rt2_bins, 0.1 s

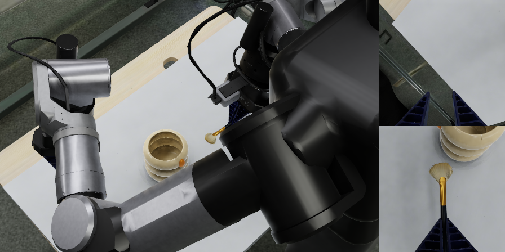R 279 -38 117, 3 43 -90, 100 -9 -1, 7. L 394 330 210, 13 15 -98, -63 -76 -20, 31. Camera -159 511 1203, 39 -36 -85, -69 -73 0

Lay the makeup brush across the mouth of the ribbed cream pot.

0 135 146 134 129 129 130 255 127 127 127 127 128 128 177
